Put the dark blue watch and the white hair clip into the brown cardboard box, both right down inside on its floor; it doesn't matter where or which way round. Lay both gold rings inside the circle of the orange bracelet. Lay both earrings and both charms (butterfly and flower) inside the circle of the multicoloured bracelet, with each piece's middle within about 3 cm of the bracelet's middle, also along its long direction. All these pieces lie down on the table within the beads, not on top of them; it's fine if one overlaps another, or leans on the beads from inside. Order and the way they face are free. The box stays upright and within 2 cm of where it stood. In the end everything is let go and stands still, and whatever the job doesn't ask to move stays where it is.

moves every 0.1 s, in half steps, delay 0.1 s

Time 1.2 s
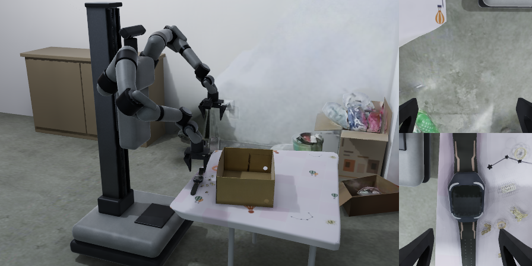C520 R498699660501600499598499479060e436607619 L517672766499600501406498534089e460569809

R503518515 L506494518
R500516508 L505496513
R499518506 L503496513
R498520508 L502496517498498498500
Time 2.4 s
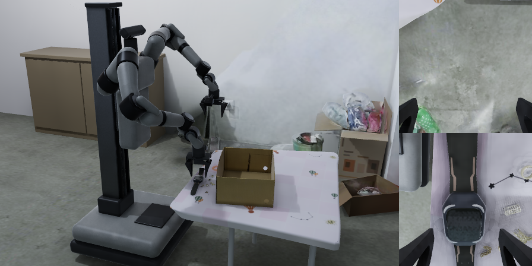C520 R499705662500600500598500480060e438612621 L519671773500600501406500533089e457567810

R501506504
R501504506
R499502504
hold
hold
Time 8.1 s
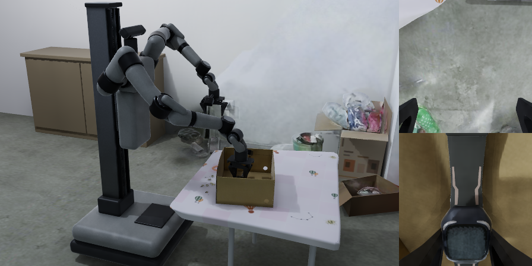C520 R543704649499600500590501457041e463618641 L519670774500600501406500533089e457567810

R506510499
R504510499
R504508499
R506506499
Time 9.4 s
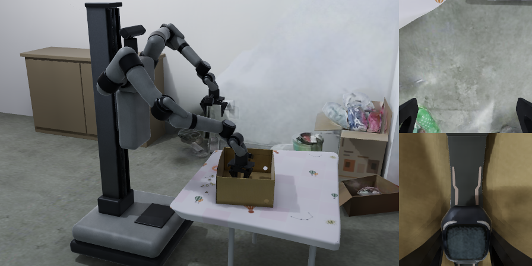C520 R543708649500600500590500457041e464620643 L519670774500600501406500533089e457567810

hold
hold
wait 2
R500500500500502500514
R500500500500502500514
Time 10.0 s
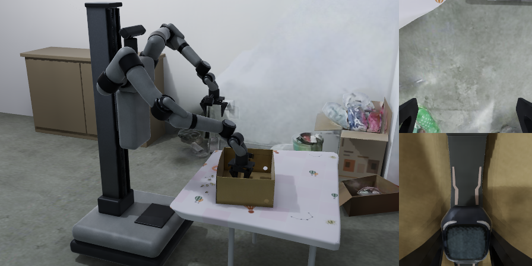C520 R544708649500600500590500457041e464620643 L519670774500600501406500533089e457567810

R500500500500502500513
hold
hold
hold
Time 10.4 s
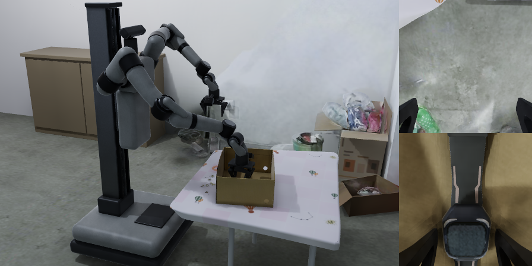C520 R544708649500600500590500457053e464620643 L519670774500600501406500533089e457567810

hold
R498478500500498500500
R496454499500494500500
R492444498498478500500
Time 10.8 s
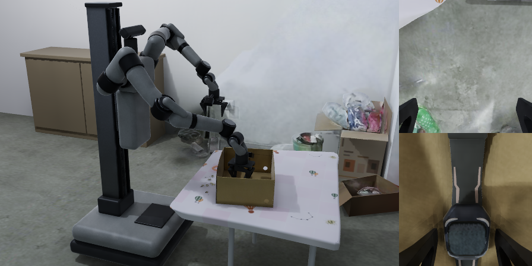C520 R544706650501600501590500457053e463619642 L519670774500600501406500533089e457567810

R486446487496466501500
R478456487497460503496
R476458487497460503500
R478454489497458503495
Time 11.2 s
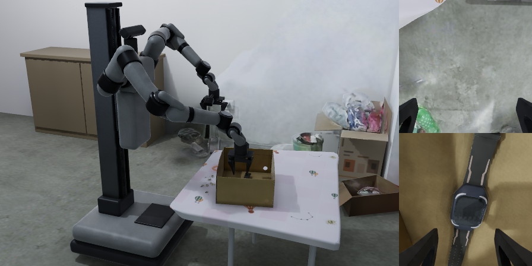C520 R543696649502600499598498478051e460612635 L519670774500600501406500533089e457567810

R478454489497458503500
R478454489495458503500
R476456489495458503500
R474458488495458503495
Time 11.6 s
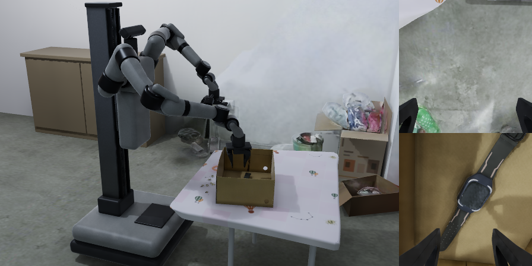C520 R540687648502600499600498507048e455605630 L519670774500600501406500533089e457567810

R473460484495460503495
R469466483495460503494
R467470485495458503500
R461476483495458503500
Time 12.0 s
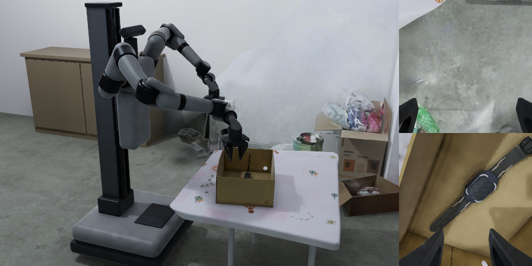C520 R536679647503600498594497535041e451598626 L519670774500600501406500533089e457567810

R461480481496458501500
R458484478496458501500
R457488480496460499500
R455492482496460499494
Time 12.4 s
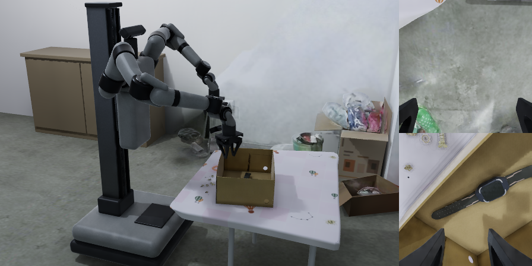C520 R530674644504600498580498561040e446594622 L519670774500600501406500533089e457567810

R451498481496458501494
R449500479496458501494
R447502478496460499500
R449504481498460500500
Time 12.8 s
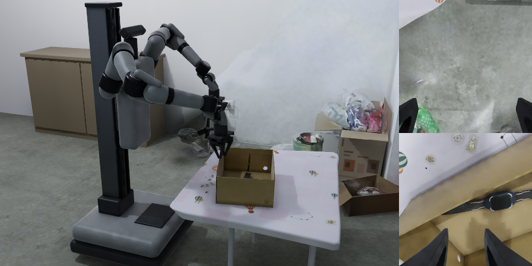C520 R522673642507600497559498581033e441591620 L519670774500600501406500533089e457567810

R449506481498458502500
R454510484498458502500
R458514487498460500500
R456532486498466500495
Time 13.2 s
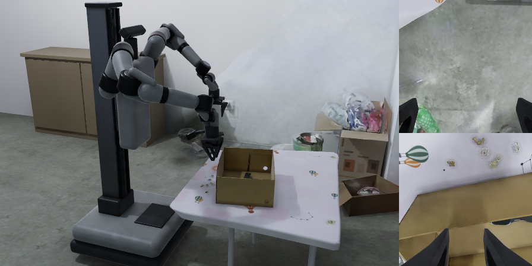C520 R514674638509600498533499594032e437589618 L519670774500600501406500533089e457567810

R454550486500472502495
R463570492501486504500
R478578497
R488580499
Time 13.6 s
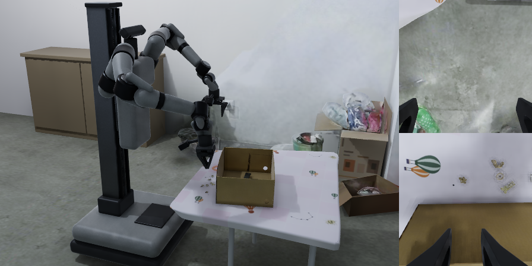C520 R507684636509600498518500598027e434593617 L519670774500600501406500533089e457567810

R493556503
R493552505
R498550502
R496552499
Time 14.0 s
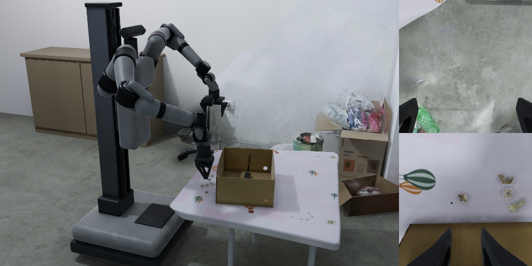C520 R507695636509600499518500598027e435600617 L519670774500600501406500533089e457567810

R493546505
R497536503
R500520502
R498518500
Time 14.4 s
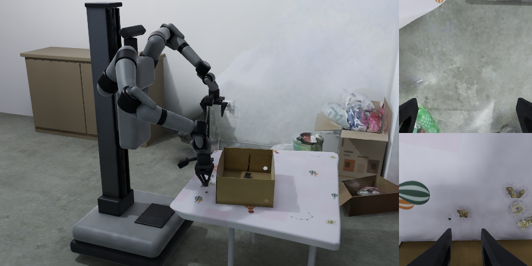C520 R506702636508600499518500598027e437605618 L519670774500600501406500533089e457567810

R500518500
R498520500
R498518502
R498514500
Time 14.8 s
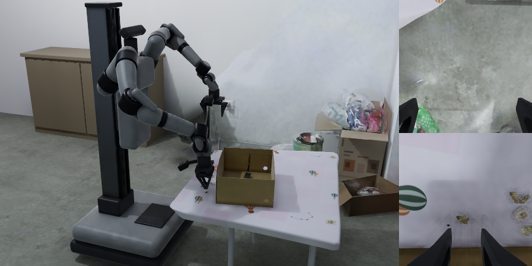C520 R507705636508600499518499598027e437607618 L519670774500600501406500533089e457567810

R500514500
R498516500
R498514500
R498508502
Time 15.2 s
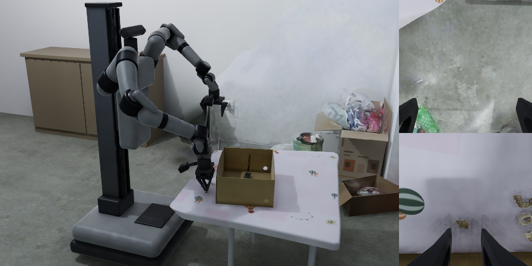C520 R507707636509600499518500598027e438608619 L519670774500600501406500533089e457567810

R498504502
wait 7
R499504496
R499508494
R499510494
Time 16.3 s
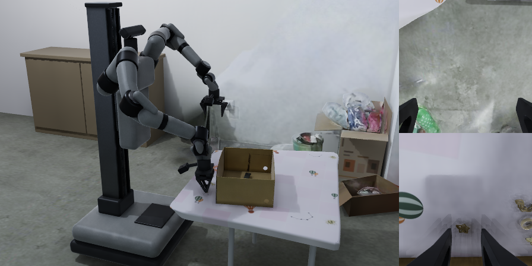C520 R507708635508600499518500598027e438609619 L519670774500600501406500533089e457567810

R500512498
R502512502
R502508502
R502504502
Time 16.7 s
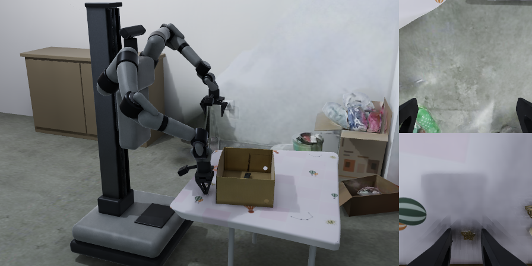C520 R506710634508600498518500598027e438610619 L519670774500600501406500533089e457567810

R502504502
R502504502
R502504502
R503504503
R502504502
R502504502
R502504502
R502504502
R502506502
R502504502
R502504502
R502506502
R502502502
R502498502
R501500504500500500472
R501500504500500500472
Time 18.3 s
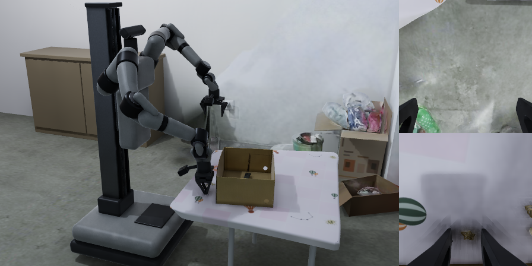C520 R507710634508600499518500598021e438610619 L519670774500600501406500533089e457567810

R499500504500498500486
R500500502500498500489
R500500500500500500489
R500500502500500500489
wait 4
R500486500 L502500519
R500474502 L502500537
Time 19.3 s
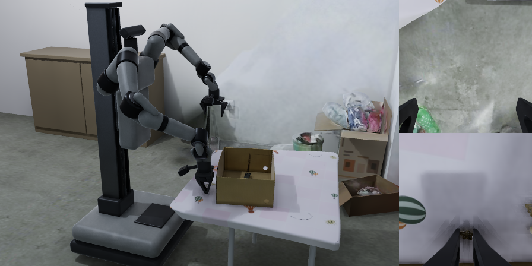C520 R507710635509600499518500598012e438609619 L519670774500600500406500533089e456566810

R498466526499502496490 L503500560
R497464542493506492490 L503502570
R495476540497504495490 L503502552
R499488543497506495490 L501502535
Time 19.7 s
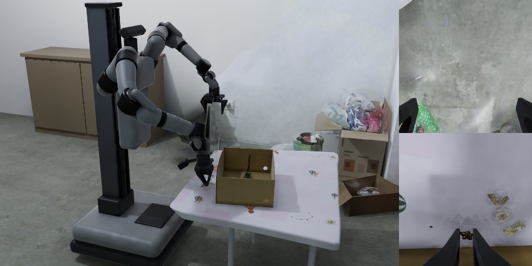C520 R507704643512599499520499598012e436606618 L520670784500600500406500533089e453565810

R506492548494510490490 L500502520
R503492572496508491490 L501502525
R499494551499504494490 L501502523
R502496548499504494490 L502502509
